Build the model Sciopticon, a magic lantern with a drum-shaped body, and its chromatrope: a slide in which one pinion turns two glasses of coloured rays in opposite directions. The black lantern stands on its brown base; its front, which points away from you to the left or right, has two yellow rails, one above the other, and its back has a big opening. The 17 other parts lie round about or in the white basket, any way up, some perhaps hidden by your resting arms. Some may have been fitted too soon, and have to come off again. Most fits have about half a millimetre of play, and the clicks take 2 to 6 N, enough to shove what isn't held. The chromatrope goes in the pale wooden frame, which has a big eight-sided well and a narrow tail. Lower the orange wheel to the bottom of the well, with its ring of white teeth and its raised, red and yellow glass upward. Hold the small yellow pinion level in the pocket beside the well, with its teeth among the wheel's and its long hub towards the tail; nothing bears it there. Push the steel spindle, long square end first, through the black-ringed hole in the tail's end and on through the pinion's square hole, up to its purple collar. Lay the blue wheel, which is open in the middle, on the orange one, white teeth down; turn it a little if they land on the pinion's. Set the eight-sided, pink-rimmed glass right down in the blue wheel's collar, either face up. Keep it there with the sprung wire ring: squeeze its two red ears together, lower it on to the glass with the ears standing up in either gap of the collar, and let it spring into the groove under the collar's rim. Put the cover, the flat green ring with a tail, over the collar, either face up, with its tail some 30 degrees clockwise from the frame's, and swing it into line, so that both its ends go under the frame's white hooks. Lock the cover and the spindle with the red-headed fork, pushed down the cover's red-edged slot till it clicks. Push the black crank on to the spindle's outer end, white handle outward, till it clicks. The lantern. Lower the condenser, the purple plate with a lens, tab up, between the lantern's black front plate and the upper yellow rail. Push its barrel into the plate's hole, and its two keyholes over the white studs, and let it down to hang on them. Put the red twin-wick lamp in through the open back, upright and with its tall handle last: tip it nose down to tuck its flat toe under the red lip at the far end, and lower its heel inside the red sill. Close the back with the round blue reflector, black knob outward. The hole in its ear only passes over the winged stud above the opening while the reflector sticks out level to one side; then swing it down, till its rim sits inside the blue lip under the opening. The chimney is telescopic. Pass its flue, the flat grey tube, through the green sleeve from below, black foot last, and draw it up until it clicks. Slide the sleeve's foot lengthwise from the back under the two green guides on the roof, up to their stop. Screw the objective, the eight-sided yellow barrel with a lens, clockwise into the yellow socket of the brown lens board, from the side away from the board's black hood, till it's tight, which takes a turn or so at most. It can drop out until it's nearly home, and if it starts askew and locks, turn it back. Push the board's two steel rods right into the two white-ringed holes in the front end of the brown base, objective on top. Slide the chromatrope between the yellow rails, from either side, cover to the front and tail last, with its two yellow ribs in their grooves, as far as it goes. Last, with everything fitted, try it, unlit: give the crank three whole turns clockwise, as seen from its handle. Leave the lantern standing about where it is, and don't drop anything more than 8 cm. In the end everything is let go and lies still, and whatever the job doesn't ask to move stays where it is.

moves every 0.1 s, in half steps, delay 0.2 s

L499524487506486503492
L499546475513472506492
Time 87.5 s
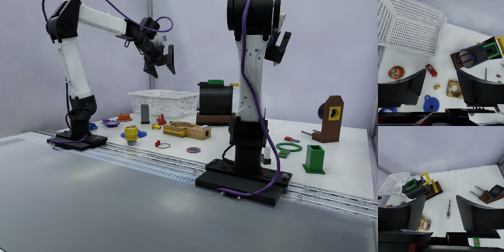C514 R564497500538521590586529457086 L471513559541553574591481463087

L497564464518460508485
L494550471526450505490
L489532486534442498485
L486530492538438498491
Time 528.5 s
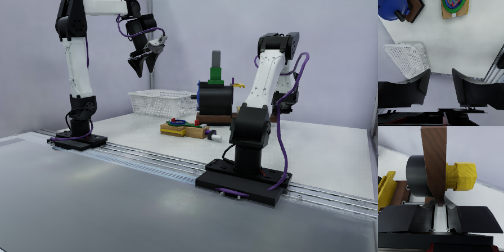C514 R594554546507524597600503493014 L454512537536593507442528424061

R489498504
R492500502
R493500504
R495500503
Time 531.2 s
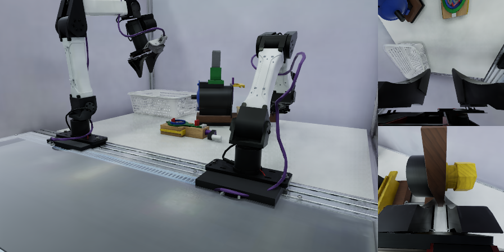C514 R591553547508524597600501492014 L454512537536593507442528424061

R477504500
R486504496
R490504499
R490504499
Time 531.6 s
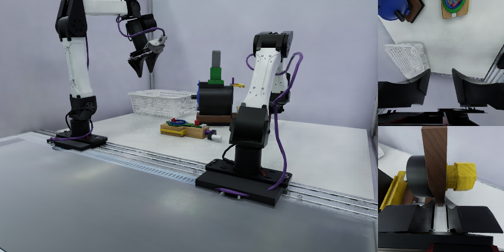C514 R586553547506524597600502494014 L454512537536593507442528424061

R495504499
R495504499
R495504499
R495504499
R497504499
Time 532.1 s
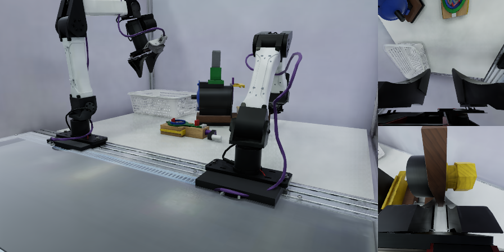C514 R585553547506524597600502494014 L454512537536593507442528424061

hold
hold
R500502500498498501524
R500502500498498501524
R500502500498498501523
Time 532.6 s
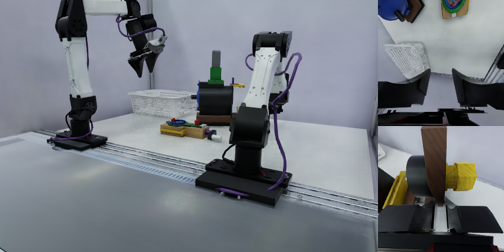C514 R585553547505524597600503494014 L454512537536593507442528424061

R511518491492502502500
R518528487490504503500
R514526489490504503500
R511524491492502502500
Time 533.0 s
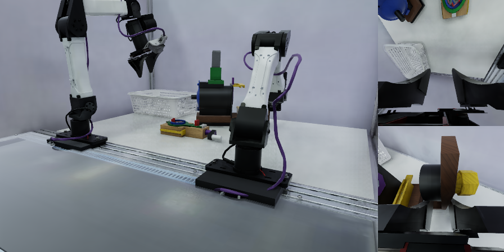C514 R583550549503520598600502496037 L454512537536593507442528424061

R498524497494488501500
R487524501494476501500
R482524501496478500500
R478526502496484500500
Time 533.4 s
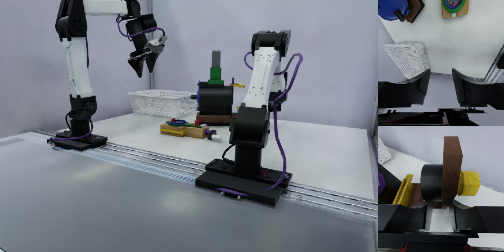C514 R582551549501521598600503498038 L454512537536593507442528424061

R473528505497490499500
R472530503497492499500
R467530503497494499500
R462530502497494499500
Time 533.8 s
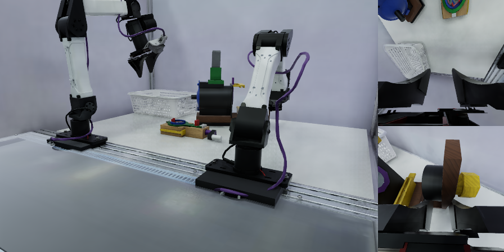C514 R582550549496521598600504503038 L454512537536593507442528424061

R455530503496494500500
R450530502496494500500
R444530503496492500500
R437530503496492500500
R432528503496490500500
R427528502495490503500
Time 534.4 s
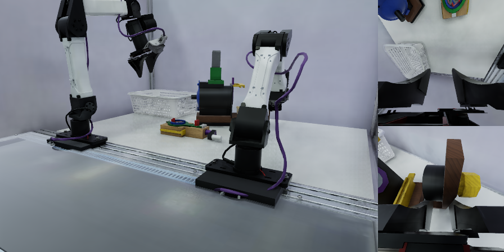C514 R582550549498521598600503502038 L454512537536593507442528424061

R420528503495488503500
R415528502493486504500
R419528501494484506500
R419528501492484507500
